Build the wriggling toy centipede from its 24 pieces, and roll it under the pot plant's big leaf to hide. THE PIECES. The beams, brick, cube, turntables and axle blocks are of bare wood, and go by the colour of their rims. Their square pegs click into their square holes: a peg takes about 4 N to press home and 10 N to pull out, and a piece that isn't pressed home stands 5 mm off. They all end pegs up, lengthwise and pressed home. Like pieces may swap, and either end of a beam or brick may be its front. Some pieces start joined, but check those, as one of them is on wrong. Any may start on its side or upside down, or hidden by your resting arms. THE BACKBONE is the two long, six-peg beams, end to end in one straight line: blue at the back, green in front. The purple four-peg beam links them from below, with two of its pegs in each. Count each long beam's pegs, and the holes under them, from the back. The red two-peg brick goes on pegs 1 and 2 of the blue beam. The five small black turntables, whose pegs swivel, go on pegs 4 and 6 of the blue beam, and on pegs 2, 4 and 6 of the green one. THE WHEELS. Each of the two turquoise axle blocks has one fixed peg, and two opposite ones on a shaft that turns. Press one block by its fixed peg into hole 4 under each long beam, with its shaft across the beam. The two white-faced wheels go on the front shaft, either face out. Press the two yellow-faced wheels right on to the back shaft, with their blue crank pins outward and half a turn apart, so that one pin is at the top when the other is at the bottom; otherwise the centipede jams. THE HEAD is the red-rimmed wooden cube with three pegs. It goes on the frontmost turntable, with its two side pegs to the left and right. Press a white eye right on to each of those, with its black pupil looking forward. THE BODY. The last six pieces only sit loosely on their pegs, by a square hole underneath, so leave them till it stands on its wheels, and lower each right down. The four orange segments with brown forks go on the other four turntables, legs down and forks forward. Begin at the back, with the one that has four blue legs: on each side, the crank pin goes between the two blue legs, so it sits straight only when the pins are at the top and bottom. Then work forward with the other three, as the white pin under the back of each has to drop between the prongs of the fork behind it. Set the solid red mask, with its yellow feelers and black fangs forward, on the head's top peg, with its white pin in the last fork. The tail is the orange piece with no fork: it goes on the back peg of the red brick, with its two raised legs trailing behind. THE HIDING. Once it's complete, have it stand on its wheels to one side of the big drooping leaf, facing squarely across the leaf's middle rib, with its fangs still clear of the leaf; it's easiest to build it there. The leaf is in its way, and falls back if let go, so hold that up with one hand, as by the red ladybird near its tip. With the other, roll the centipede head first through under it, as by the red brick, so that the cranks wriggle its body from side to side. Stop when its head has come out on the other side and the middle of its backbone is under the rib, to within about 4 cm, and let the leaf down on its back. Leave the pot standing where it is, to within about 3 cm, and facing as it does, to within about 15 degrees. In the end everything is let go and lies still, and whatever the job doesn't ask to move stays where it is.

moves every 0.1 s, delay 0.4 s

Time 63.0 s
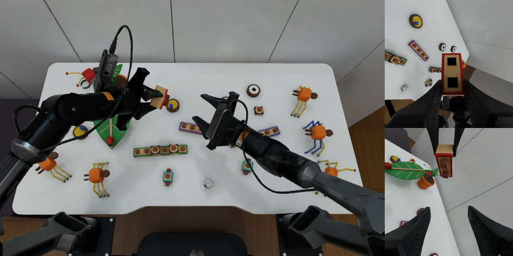C567 R504644323428521566535428561061 L480637324563567539545427552031

R487486499503497505500 L512501499495500496490
R487487501503497505500 L512501499495500496490
R487487502503497505500 L512501499495501496490
R488487501502498505500 L511501499495501496490
R490488501502498505500 L509501499496501497490
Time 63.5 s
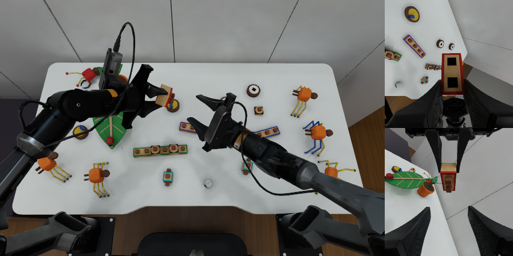C567 R501642322425517564535429561061 L483636325565566538542427555031

R493489500502499504500 L507502498497501498490
R495490501502499503500 L505502498
R496490501502499503500 L505502497
R496490501502499503500 L505502497
R496490501502499503500 L505502497
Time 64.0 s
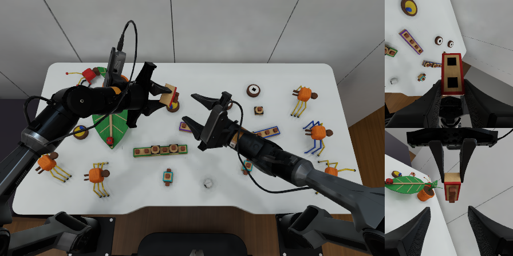C567 R498641322423514562536429561061 L485636326567565536540428557031

R496491502 L504502498
R496491502 L504502498
R497491502 L504502498
R497491501 L503502498
R496490501 L503502498
R496491501 L503502498
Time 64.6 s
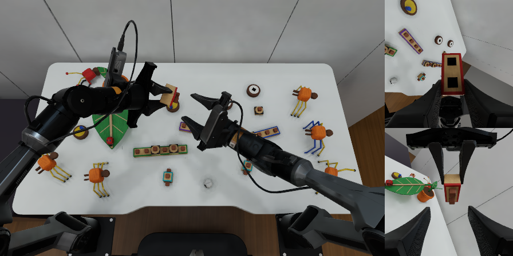C567 R498641322423514562537430561061 L486636325567565535539428557031

R497491501 L503502499
R497491501 L503502499
R497491501 L503502498
R497491501 L503502498
R497491501 L503502498
R496491501 L503502499
R496491501 L502501499
R497492501 L502502499
R498494501 L502501499
R498494501 L502501499
R498494501 L502501499
R497494501 L501501499
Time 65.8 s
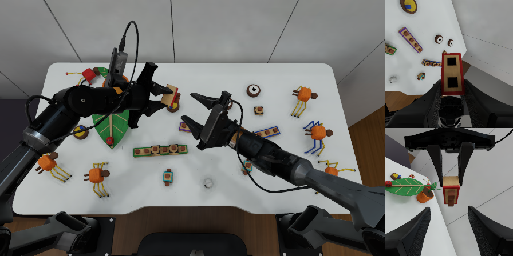C567 R498640322423512562537430561061 L486636325568565535539428557031

R497494501 L501501499
R493494503 L501501499
R488493505
R484493507501498501500
R483493507
R484495508
R485498508
R490499506
R491499506
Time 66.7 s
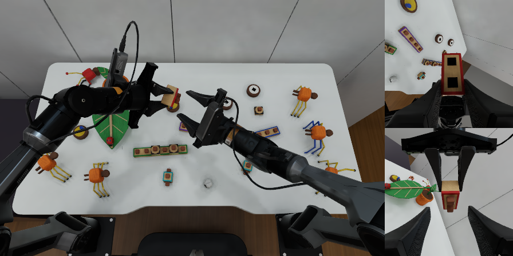C567 R494638324422511561537430560061 L486636325568565534539428558031

R492498506
R491498506
R491498506
R491498506
R491498506
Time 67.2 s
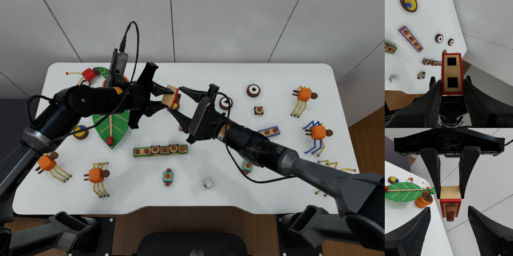C567 R490639326421511560537430561061 L486636325568565534539428558031

R493498505
R496498503
R497498502
R498498501
R498497501
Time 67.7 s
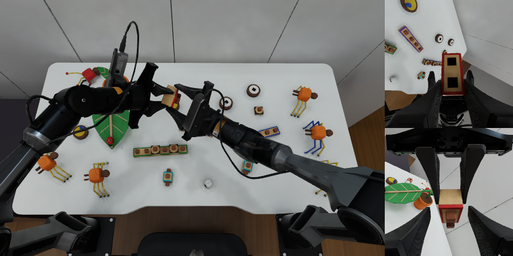C567 R487639328421511560536430561061 L486636325568565534539428558031

R498497501
R498497501
R498497501
R498497501
R498497501
R498498501
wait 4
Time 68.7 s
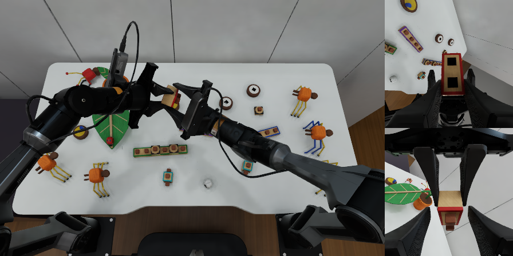C567 R486638328421511561537429561061 L486636325568565534539428558031

R500500500500500500460
R500500500500500500460
R500500500500500500460
R500500499500499500470
R500500499500499500470
R500500500500500500470
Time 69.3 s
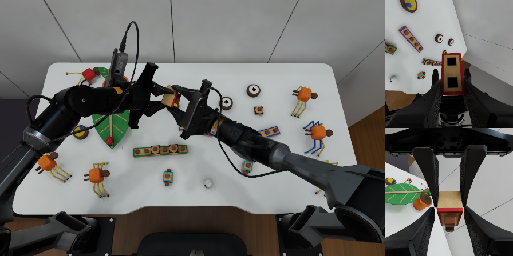C567 R486638329421511561537429561031 L486636325568565534539429558031

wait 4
L500500500500500500516
L500500500500500500516
L500500500500500500514
hold
hold
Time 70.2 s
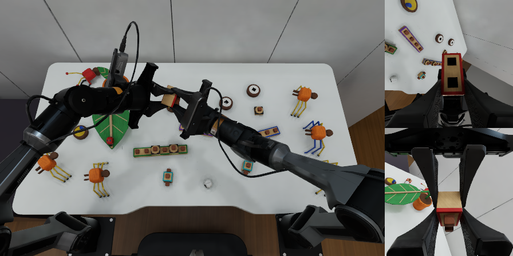C567 R486638329421511561537430561031 L486636325568565534539429558032

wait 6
R501500500 L493494497
L486488494
L478487491503500503500
R501501500 L473486489507501505500
L470491490510502508500
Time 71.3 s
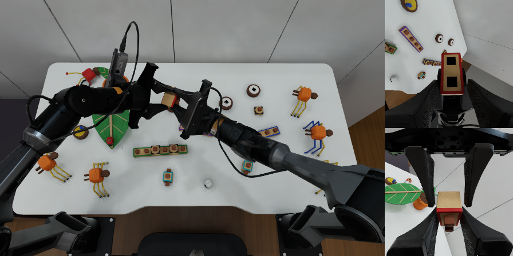C567 R486639329421511561537430561031 L486636325568565534539429558046

R502502500 L469498490511504510500
R505506504499501496490 L470505490511504512500
R507510508498502491490 L472508490512505513500
R512522512496503484490 L473509490512505513500
R518529517495505479490 L473509491512504514500
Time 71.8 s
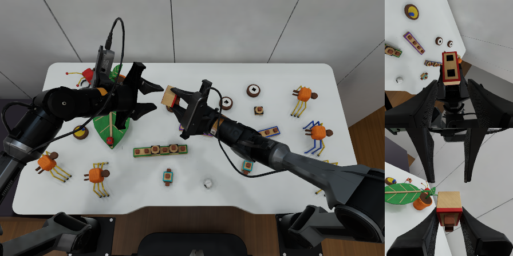C567 R486639329421511561537430561031 L478631322566565538544426551046

R523534518495505477490 L474509491511504514500
R525537517495505476490 L475509492511504513500
R519527512496503483490 L481507495508503510500
R521528511496503483490 L482508495508503510500
R524529512495503482490 L480508495508502510500
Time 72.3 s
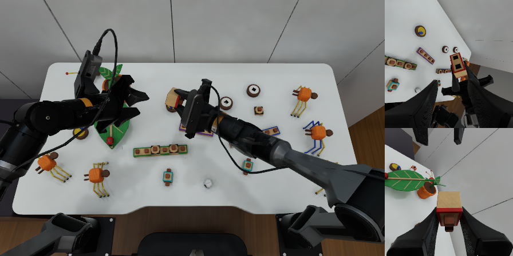C567 R490647332428530562525427564031 L469633318558569544559428536046

R521524511496503485490 L483507496507502509500
R525526510495504484490 L482507496508502509500
R528528510495504482490 L481507496509502510500
R525524509495504485490 L483506497508502509500
R529525508494504484490 L483507497508502510500
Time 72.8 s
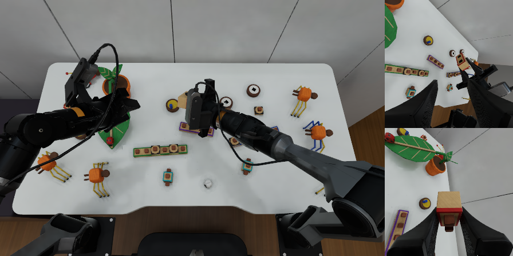C567 R499659336439550562508426567031 L463636315552571547570433525046

R532526507494504482490 L482507496508502511500
R528522506494503484490 L484507497507502509500
R532523505493503484490 L483507497507502510500
R535524504492504483490 L482508496508503511500
R531521503494504486490 L484507496507502510500
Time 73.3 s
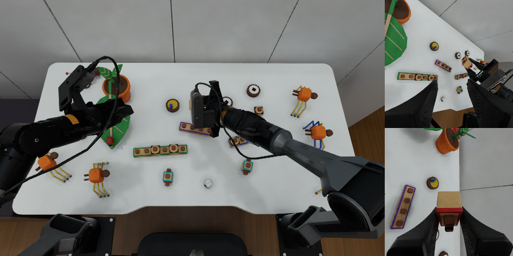C567 R508669339455565561495430571031 L458638314547572551578439515046

R534521502493504485490 L484507496507503510500
R537521501492504483490 L483508496508503511500
R533518501493503485490 L484507497507502509500
R537519499493503483490 L484507497507502510500
R540519498492503482490 L483508496507503511500
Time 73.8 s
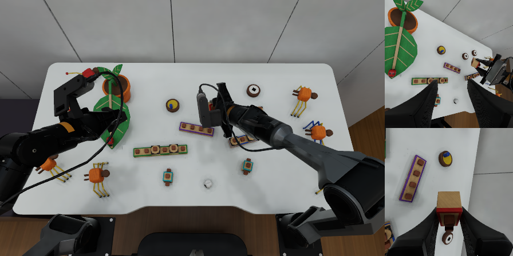C567 R520677340471577557485438577031 L453641312541573555585448506046

R536515499493503484490 L485507497507502510500
R538515497492503483490 L485507496507503511500
R541515496491503482490 L484508496507503511500
R537512496492503485490 L485507497506502510500
R540512494491503484490 L485507496506502511500
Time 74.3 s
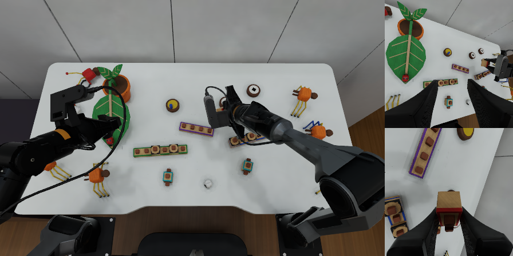C567 R533685340491587549477450584031 L448643310535573558591459497046

R543512493490503482490 L484508496507503512500
R537509493491503485490 L486507497506502510500
R540509491490503484490 L486507496506503510500
R543508490489503482490 L485508496506503511500
R537507491491503485490 L486506496506503510500
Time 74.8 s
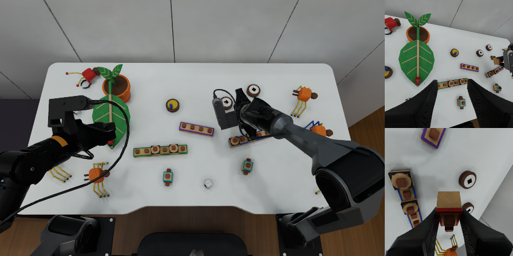C567 R546689338510591540472464589031 L444645309529573562595472489046

R537506490491503485490 L487507496505503510500
R535505490491503486490 L487506497505502510500
R535505489490503486490 L488506497505502509500
R529503491492502488490 L489505497504501508500
R523505493494502490490 L490505497504501507500
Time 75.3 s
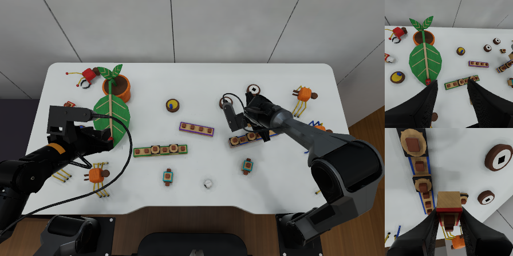C567 R559692335528592529470480593031 L441648307524572565597484481046

R518507494495501492490 L490504498504501506500
R517508495496502493490 L491504498503500506500
R516507494496502494490 L492503498503500505500
R515507493496502495490 L493503498502500504500
R515507493496502495490 L494503498502500504500
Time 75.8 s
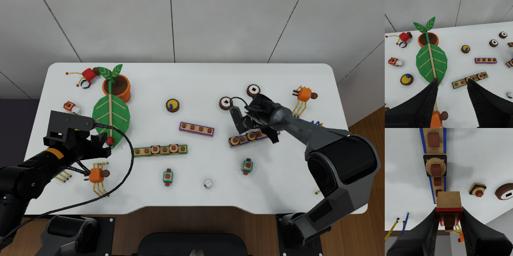C567 R567695333540589521470491595031 L438650306520572567597495477046

R515508492495502494490 L494503498503500504500
R515507492496502494490 L494503498502499503500
R513505492496502495490 L495502499
R511503493497502496490 L496502500
R510502492497502496490 L497501500
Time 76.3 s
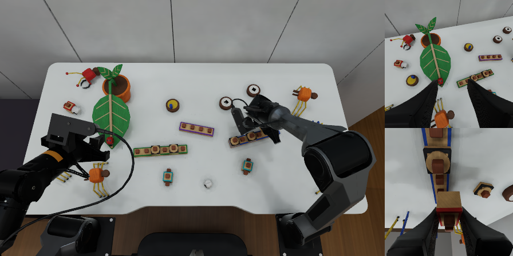C567 R570697333543588519470494595031 L436650305517572568597501474046

R510501493497501497490 L497501500
R510501493497501497490 L497501499
R509501493497501497490 L497501500
R509501493497501497490 L497501500
R508501493497501497490 L497501500
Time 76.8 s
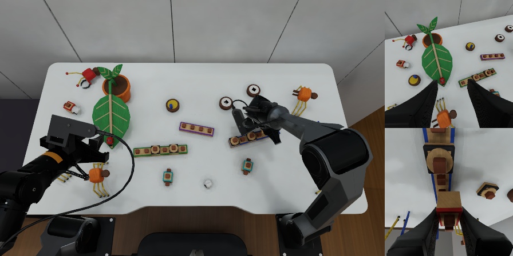C567 R571698333544588518471495596031 L436651305516571568597503474046

R508501493497501497490 L497501500
R508501493497501497490 L497501500
R508501493497501497490 L497501500
R508501493497501497490 L497501500
R508501494498501497490 L497501499
R506501495 L498501499
R503501497 L498501500
R502500499
hold
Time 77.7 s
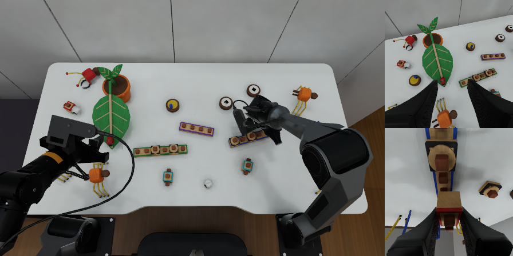C567 R572698332546588516472497596031 L435651305516571569597503475046

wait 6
R501502498499501500490
R502503497499502499490
R502503498
R501502499
hold
hold
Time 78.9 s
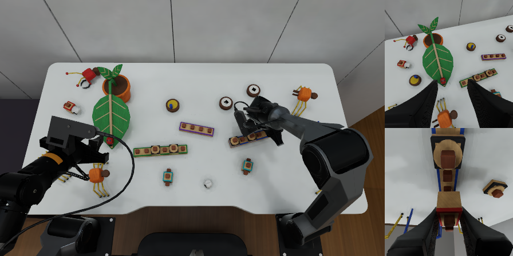C567 R573699331547587515472499596031 L435651305515571569597503475046

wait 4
R500501501
R500503501500501501490
R500503501
R500502501
R498501502
R498500502
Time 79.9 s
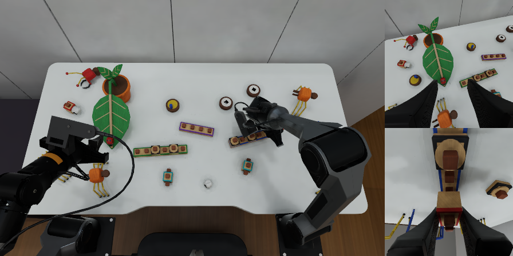C567 R574699331548587514473500596031 L435651305515571569597503475046

R498500502
R498500502
R498500502
R498500502
R498500502
R498500502
R498500501
R498500501
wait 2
R498501501
R497502501
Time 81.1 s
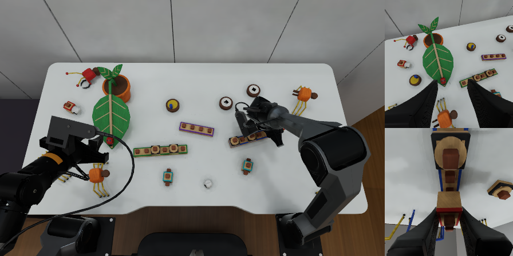C567 R574700331548587513474500597031 L435651305515571569597503475046

R498502501
R498501501
R498500501
hold
hold
R498500501
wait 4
R499501499501499500490
R499501499
R500502499
R500503498
R501503497
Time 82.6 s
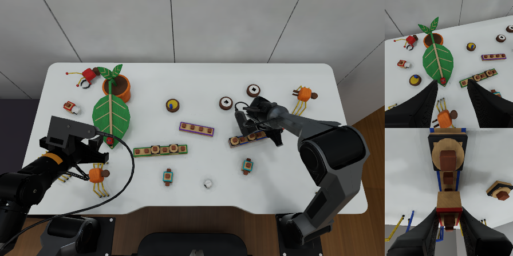C567 R574700331548587513474499597031 L435651305515571569597503475046

R501504497
R502504497
R502505497
R501506497
R501506497
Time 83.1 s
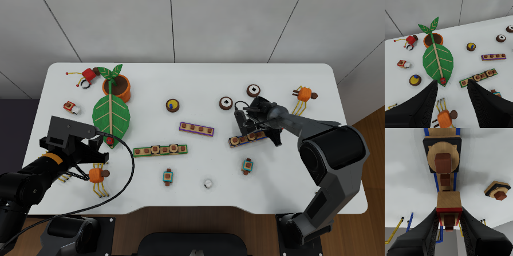C567 R573701332547587514475497597031 L435651305515571569597503475046

R502506497
R502506496
R502506496
R502506496
R502506496
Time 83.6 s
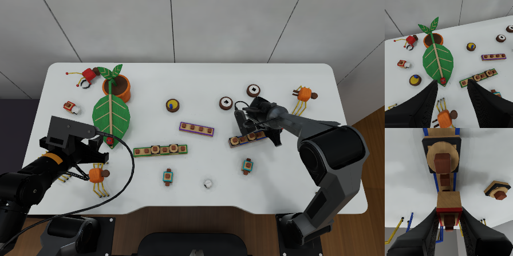C567 R573701332547587515476497597031 L435651305515571569597503475046

R502506496
R502505497
R501505497
R501505497
R501499497
R501494497
R502489497
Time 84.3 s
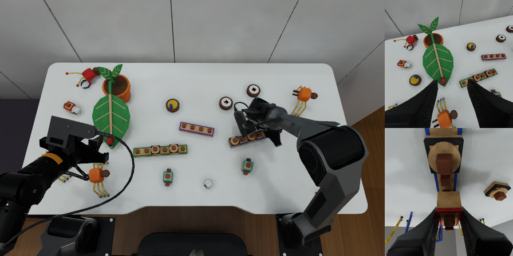C567 R573701332548587516474497596031 L435651305515571569597503475046

R501484497
R501485498
R502487499
R501489500
R501490501
R501490501
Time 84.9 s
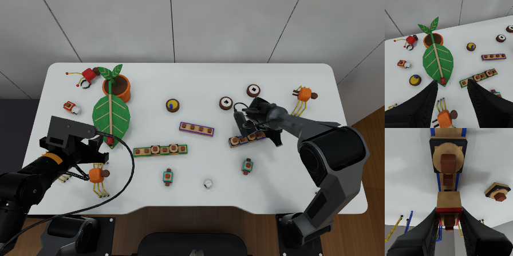C567 R573700331547587514472499596031 L435651305515571569597503475046

R501491501
R501491501
R501491501
R501491502
R501491501
R501492501
R501493501
R501494501
R501494501
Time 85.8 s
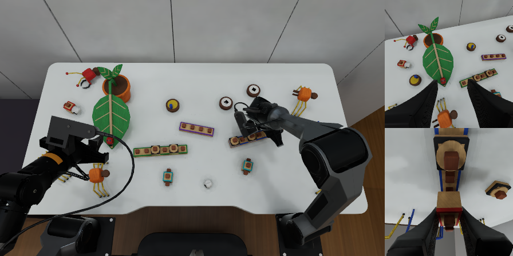C567 R573699331547587514472499596031 L435651305515571569597503475046

R501494501
R501494501
R501494501
R501494501
R501495502
R501497501
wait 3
R500501500
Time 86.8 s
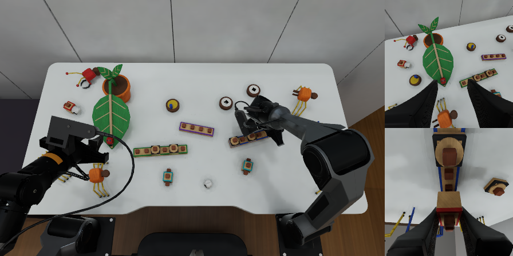C567 R574697331547587515473499596031 L435651305515571569597503475046

R500503500500501500490
R501505500
R501506500
R500506500
R500506500
R500506500
R500506500
R500506500
R500506500
R500504500
R500503500
hold
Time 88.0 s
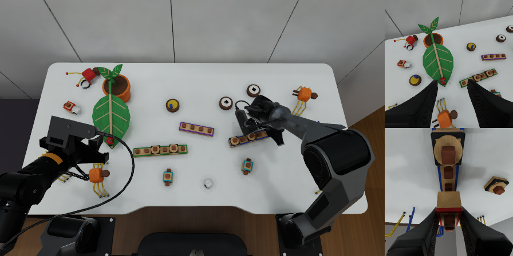C567 R574697331547587514474498597031 L435651305515571569597503475046

hold
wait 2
R501503499
R501505498
R501505498
R501503499
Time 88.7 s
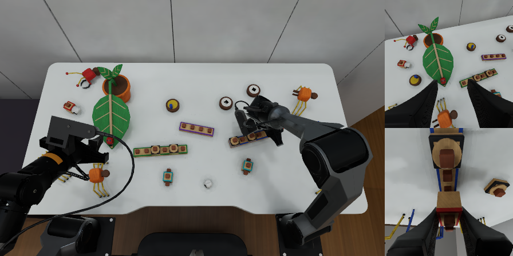C567 R574699331547587514474498597031 L435651305515571569597503475046

hold
hold
hold
hold
hold
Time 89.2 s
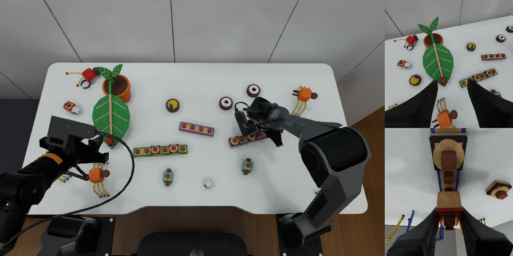C567 R574700331547587514474498596031 L435651305515571569597503475046

hold
R500501500
R499502500
R499502500
R499502500
R499502500
R499502500
R499502500
R499503500
R499503500
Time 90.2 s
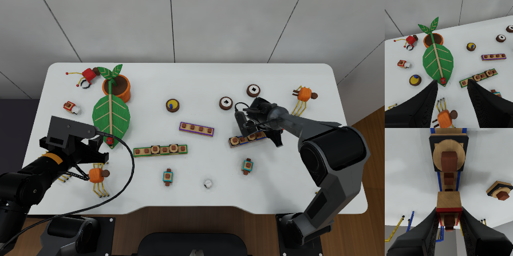C567 R574701331547587514474499597031 L435651305515571569597503475046

R499503500
R499503500
R499502500
hold
hold
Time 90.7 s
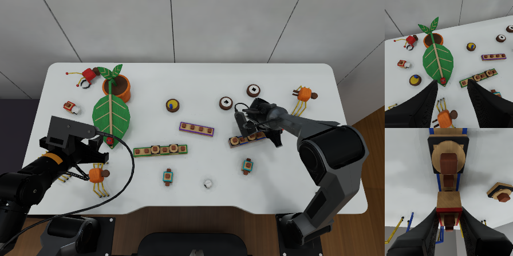C567 R574702331547587514474498597031 L435651305515571569597503475046

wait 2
R498508495497501500490
R497516491495501501490
R497520488494501501490
R497524486493502502490
R497527482492503502490
R497528480491503502490
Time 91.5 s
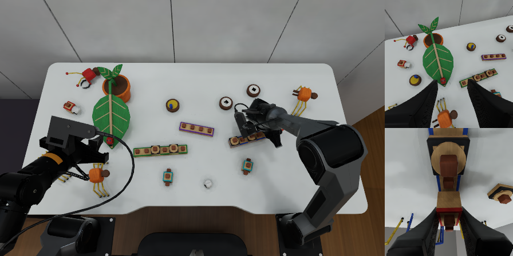C567 R574702331548587514474499597031 L435651305515571569597503475046

R497527480492503502490
R497526482492502502490
R497516489495502502490
R498508495498501501490
R499503499499500500490
R501497501500500499490
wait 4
R499500500500500500516
R499500500500500500516
R499500500500501500514
hold
hold
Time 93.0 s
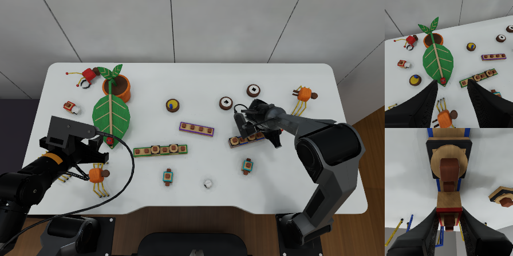C567 R574703331548587513474500596032 L435651305515571569597503475046

hold
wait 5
R493487499500500500520
R486475497500500500520
R480469499499502504510
R477467502498503507500
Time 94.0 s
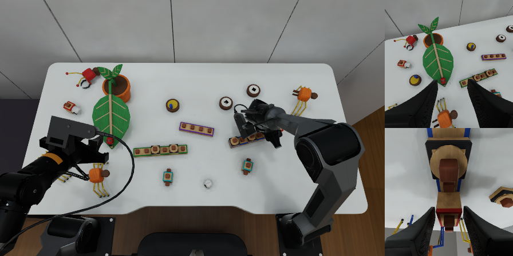C567 R574704331548587513474500597045 L435651305515571569597503475046

R480476510496506512500
R483484516495508516500
R488492522495509519500
R493499526495510520500
R497504529496508520500
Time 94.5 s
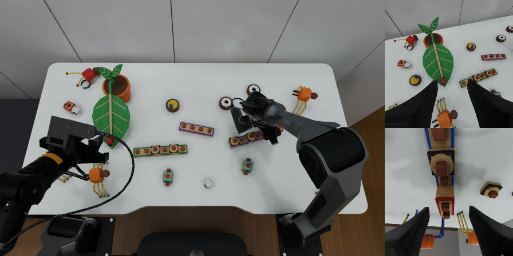C567 R567694332544589509479500598065 L435651305515571569597503475046

R498507529498507519500
R499506523499504515500
R500507519500503512500
R500508516501502509500
R500508515502501508500
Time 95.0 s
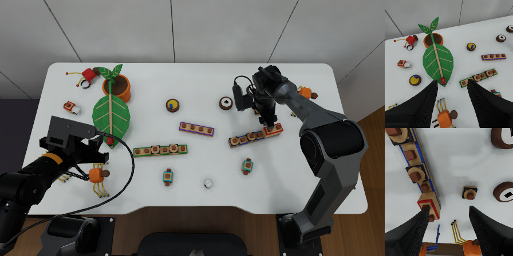C567 R564693343520598500493502600065 L435651305515571569597503475046

R500507514503501507500
R500506513503501506500
R500505513503501505500
R500504513503501505500
R500504512503500505500
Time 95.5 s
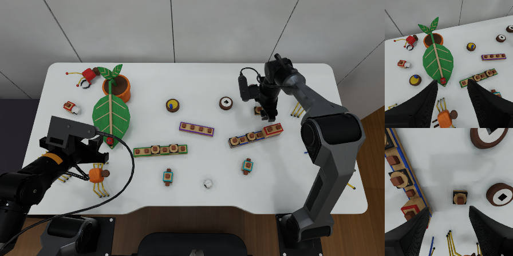C567 R564697348508600497497503600065 L435651305515571569597503475046

R500503512503500504500
R500501509503500503500
R500500507502500502500
R500499506
R500499505
